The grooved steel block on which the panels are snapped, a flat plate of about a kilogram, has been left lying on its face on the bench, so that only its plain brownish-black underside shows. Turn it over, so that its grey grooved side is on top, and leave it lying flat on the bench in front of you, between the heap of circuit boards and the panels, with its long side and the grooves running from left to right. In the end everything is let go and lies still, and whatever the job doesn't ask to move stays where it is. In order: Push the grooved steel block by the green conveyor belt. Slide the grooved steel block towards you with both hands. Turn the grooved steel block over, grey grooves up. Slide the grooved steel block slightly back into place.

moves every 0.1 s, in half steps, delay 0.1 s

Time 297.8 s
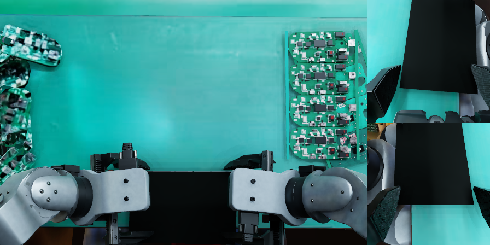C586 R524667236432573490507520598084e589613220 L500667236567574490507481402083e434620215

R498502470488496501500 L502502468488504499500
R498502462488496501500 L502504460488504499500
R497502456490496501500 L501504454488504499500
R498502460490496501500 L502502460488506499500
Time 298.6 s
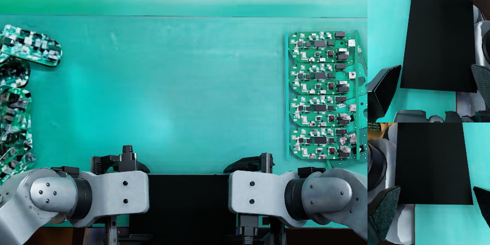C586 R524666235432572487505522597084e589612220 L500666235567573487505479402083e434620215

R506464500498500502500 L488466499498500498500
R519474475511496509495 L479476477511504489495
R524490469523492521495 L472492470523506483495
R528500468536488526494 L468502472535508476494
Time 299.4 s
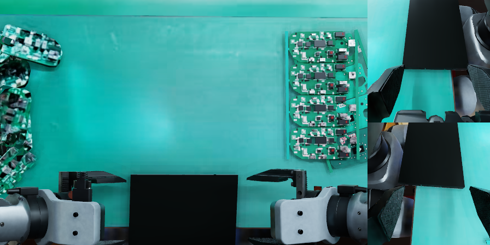C586 R532663233421561501498496600074e592601212 L490663232578562501499503400073e431608203

R508508465537484514500 L490508473539514486500
R500508466537484512495 L500510470537516490495
R500512464537484510500 L500514464536516492500
R500512460535484508494 L500514462534516492494
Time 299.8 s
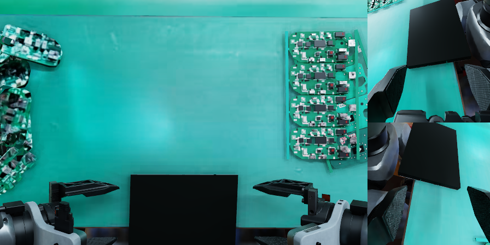C586 R534664232415552510492469595068e591604208 L488664231584554511493531405067e433610197

R500514460535484508500 L500514462534516492500
R500514460535484508495 L500514462534516492495
R500514460535484508500 L502514462534516492500
R500514458533484508495 L502514460534516492495
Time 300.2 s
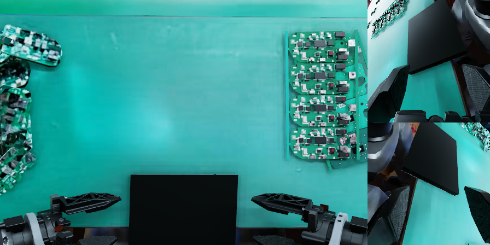C586 R533665230412544517488445583062e589609204 L489665229587545517488555417061e436616194

R502514458533484508500e482528467 L500516460534518492500
R502512460516488505500e487518475 L498512464518512497500
R502510462514488503500 L498512464514512497495
R502510466516488503500 L500508466516510495500
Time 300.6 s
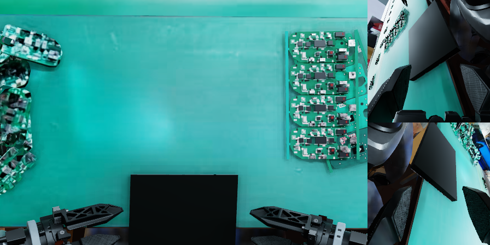C586 R533666228409536519486428568058e587613200 L489667227590538520484572432057e441621192

R500510464518490505500 L500510466516510495500
R500510464518490505493 L498512466516512495500e500498498
R498510464520490505493 L500512466518512495500e492492502
R498512464518490505500 L502512466518512495500
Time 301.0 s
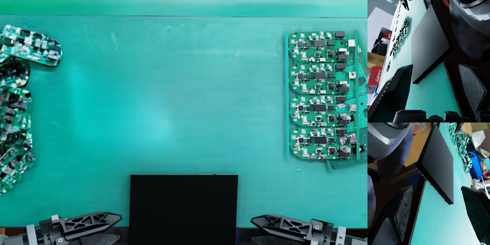C586 R533667227407530520485418555054e586615199 L489668225593532520484582445054e443624191

R498510468508492504500 L504508470508506496500
R498506468496494502500 L502506472
R498504470492496500500 L503504478494502498500
R496502472490498501500 L505504478492502498500
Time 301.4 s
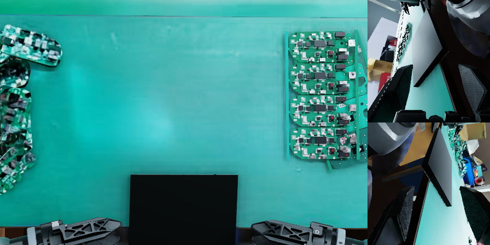C586 R533668226406527519485413546052e585617199 L489668224594528520483587454054e442623192

R496504472490498501500 L505502478492502498500
R496502472490498501500 L503502478492502498500
R496502474490498503500 L503502478492502498500
R496502474490498503500 L503502478492500498500
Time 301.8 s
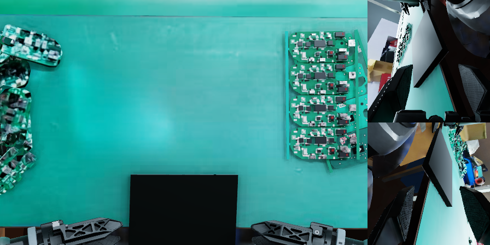C586 R533668226406527519484413546052e585617199 L489668224594528519483587454054e442623192

R496502474490500503500 L503502478490500501500
R496502472490498501500 L503502478490500501500
R496502472490498501500 L503502478490500499500
R496502472490498501500 L503502478492500496500
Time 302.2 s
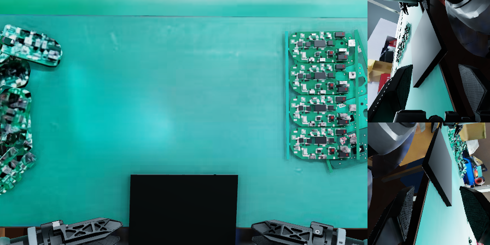C586 R533668226406527519484413546052e585617199 L489669224594529519482587454054e442623192

R496502472490500501500 L503502478492500496500
R496502474490500501500 L503504478490502499500
R496502474492500502500 L503502478490502499500
R497500476492500502500 L503502478490500499500
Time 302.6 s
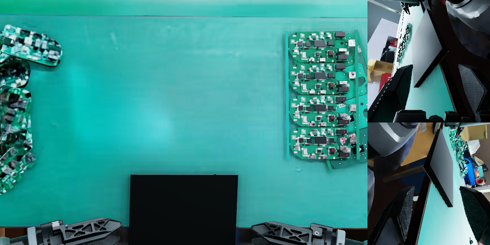C586 R533668225406528519484413547052e585617199 L489669224594528519483587455054e442623192

R497500476492498502500 L503502478490500499500
R496502474490498501500 L503502478490500499500
R496502474490498501500 L503502478492500498500
R496502474490498501500 L503502478492500498500
